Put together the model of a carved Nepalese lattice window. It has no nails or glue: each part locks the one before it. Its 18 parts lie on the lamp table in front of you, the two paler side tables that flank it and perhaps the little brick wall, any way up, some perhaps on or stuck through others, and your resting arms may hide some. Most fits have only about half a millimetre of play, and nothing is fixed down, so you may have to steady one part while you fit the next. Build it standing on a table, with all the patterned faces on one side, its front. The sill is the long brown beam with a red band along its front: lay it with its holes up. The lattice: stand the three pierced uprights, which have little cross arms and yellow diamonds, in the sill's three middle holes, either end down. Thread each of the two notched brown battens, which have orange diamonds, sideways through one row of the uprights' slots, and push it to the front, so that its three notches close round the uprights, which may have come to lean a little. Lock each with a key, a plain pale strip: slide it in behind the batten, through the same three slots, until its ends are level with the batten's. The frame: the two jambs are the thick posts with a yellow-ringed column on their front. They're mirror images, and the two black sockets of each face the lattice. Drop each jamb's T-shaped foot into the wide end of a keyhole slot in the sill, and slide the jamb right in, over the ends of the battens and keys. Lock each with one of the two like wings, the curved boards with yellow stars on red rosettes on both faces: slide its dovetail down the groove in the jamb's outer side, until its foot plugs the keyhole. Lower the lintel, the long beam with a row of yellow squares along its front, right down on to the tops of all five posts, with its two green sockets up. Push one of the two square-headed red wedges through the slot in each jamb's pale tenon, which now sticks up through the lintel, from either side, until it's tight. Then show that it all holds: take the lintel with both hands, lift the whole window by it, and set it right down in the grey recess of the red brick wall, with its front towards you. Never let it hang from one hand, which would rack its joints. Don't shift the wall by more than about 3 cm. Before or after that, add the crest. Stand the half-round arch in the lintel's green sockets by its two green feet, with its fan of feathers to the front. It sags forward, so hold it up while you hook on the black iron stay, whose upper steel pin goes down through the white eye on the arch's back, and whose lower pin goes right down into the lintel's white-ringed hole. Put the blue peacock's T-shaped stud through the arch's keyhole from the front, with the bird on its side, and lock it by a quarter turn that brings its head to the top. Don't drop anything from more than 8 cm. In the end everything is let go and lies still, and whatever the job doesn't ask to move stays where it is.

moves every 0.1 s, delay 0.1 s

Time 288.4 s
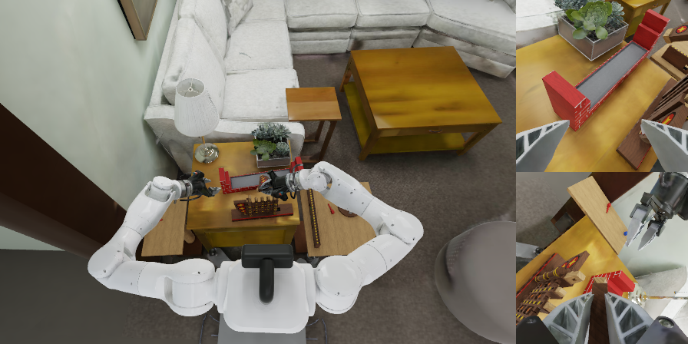C560 R506770381426566512453436561014e614711313 L450791395557568545573483434069e390717287

R523503506489505502490 L488537480505507505500
R516502505493504501490 L493525486502505503500
R515503505494504501490 L493524486502504503500
R518504504491504501490 L492527486506506504500
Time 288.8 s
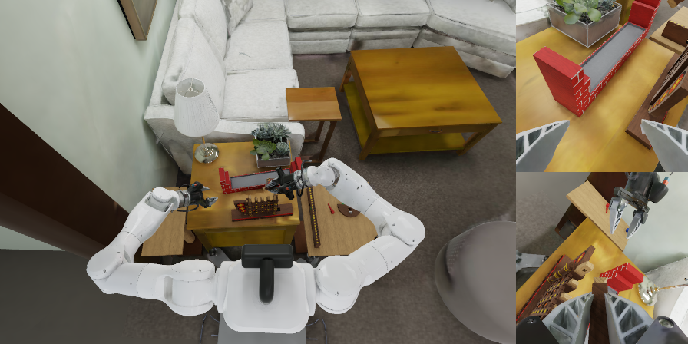C560 R513770382425565508458443571014e615710312 L446802389557568546567492427069e390717285

R523506506489505501490 L489536479505507505500
R515503505493504501490 L492525485502504503500
R517506504490505502490 L497511493
R524509504485506503490 L501502499
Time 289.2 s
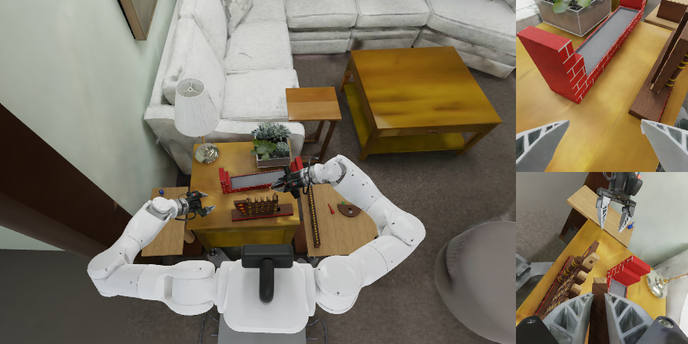C560 R519772383424564504464452580014e615710312 L442811384558568545562500422069e390718284

R528514507483508503490
R524516505483508503490
R520519503483507503490
R516521503483507503490
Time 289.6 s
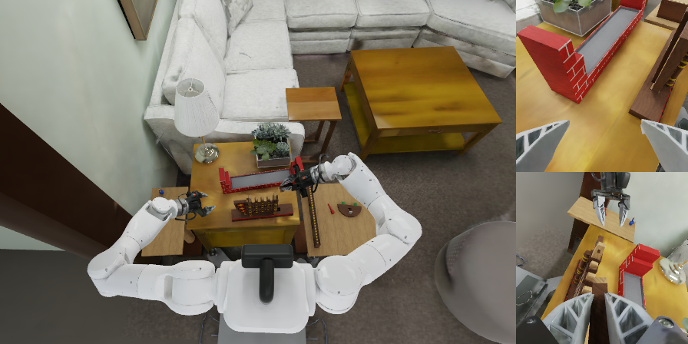C560 R529776385421561497474471592014e613712314 L442811384557568546562500422069e390718284

R512523502482507503490
R509524501482507503490
R502526500486506502490
R497526499491504501490
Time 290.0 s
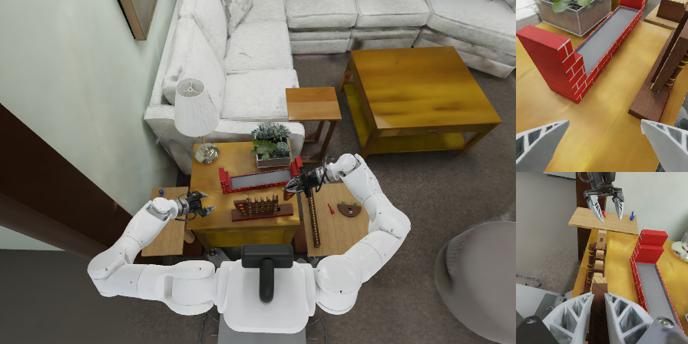C560 R534784386417556491485493599014e609717319 L443812384557568546562500422069e390718284

R495522497493502501490
R494517497496501501490
R493514498
R494511498
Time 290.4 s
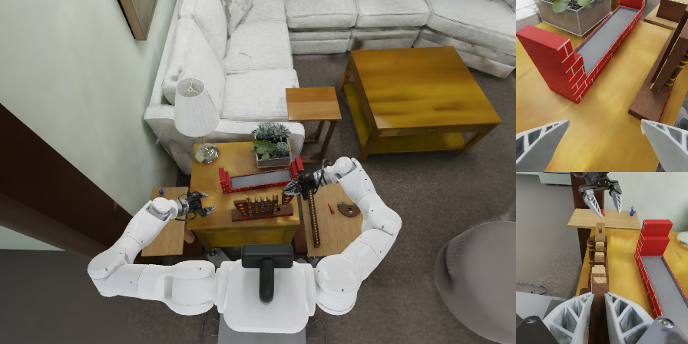C560 R532791386416554490488500599014e605721321 L443812384558568545562500422069e390718284

R496510498
R497508498
R497507498
R498506498
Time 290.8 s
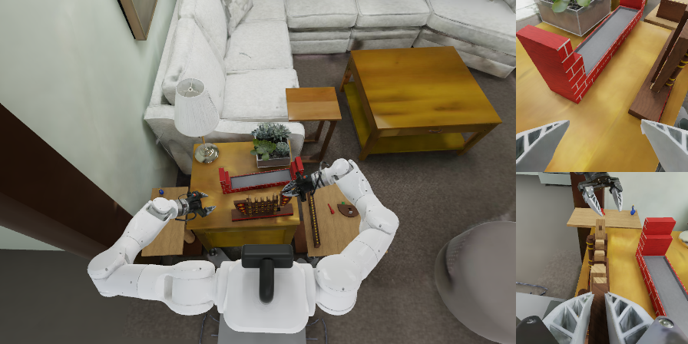C560 R530794386416553490488500599014e604722322 L443812384558568545562500422069e390718284

R498507498
R498507498
R499506499
R500504499
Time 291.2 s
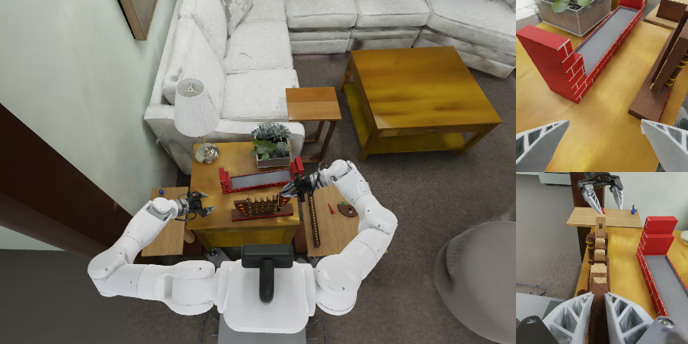C560 R529795386416553490488500599014e603723322 L443812384558568545562500422069e390718284

R501503499e500496502
R501502499e501496501
hold
hold
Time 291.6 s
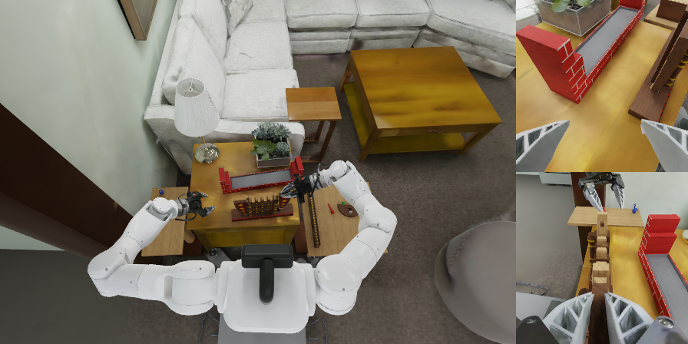C560 R529796385416554489488501599014e603722322 L443812384558568545562500422069e390718284

hold
hold
R501500500500501502490
R501500500500501504490
R501502499499501503490
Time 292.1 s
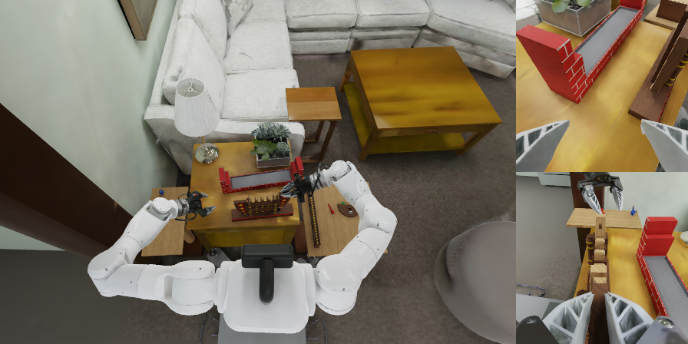C560 R529796386415552490488500599014e603722322 L443812384558568545562500422069e390718284

R500502498
R499500498
hold
hold
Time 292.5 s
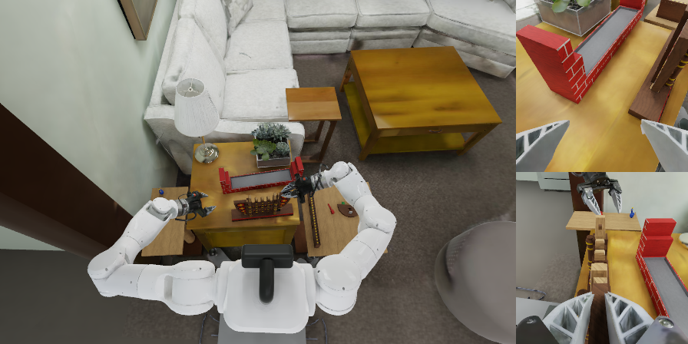C560 R529796385414550490489500599014e603723322 L443812384558568545562500422069e390718284

hold
R498502499500500501505
R497504498
R497504498
R498504499
R498505499
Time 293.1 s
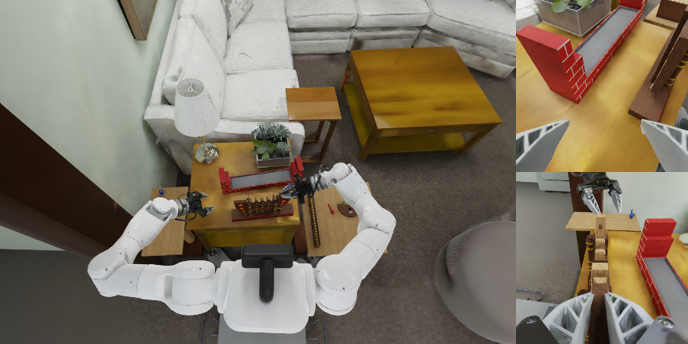C560 R529797385414550491489500599014e602724322 L443812384558568545562500422069e390718284

R499507499
R499507499
R500507499
R499507499
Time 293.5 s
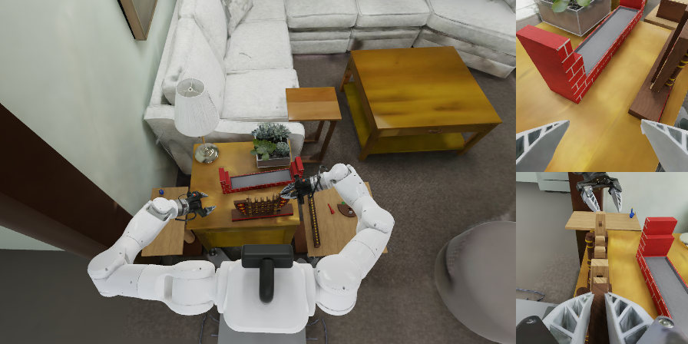C560 R528799385414550491489500599014e601725322 L443812384558568545562500422069e390718284

R499507499
R499508498
R500507498
R500507498e496499505
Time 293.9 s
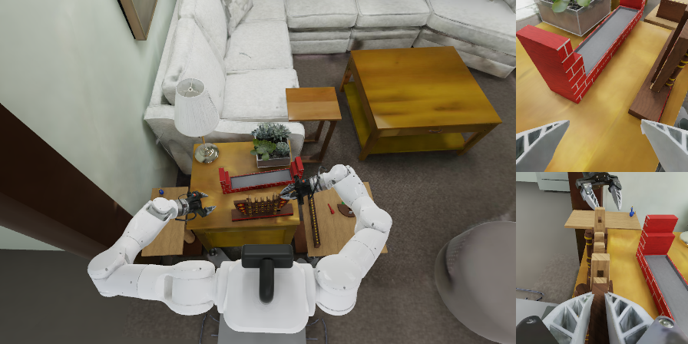C560 R528801385414549491489500599014e600726323 L443812384558568545562500422069e390718284

R499507499e495498505
R499505501
R499504501
R499506500
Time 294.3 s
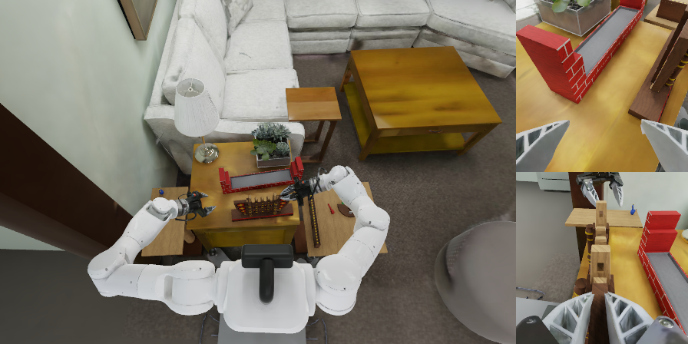C560 R528803385414550490489500599014e599726324 L443812384558568545562500422069e390718284

R499507499
R499507498
R499507498
R499506499
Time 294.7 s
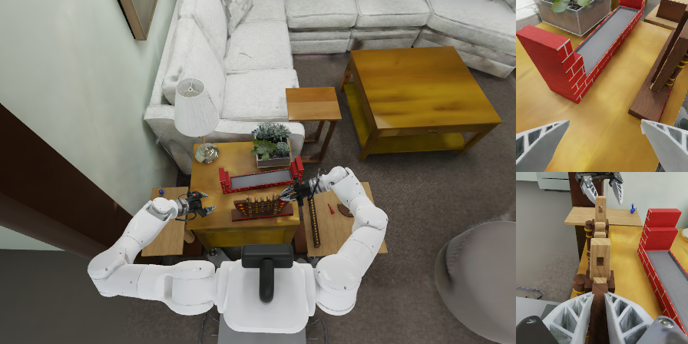C560 R528805385414550491489500599014e598727324 L443812384558568545562500422069e390718284

R500507499
R500507499
R500507499
R500505499
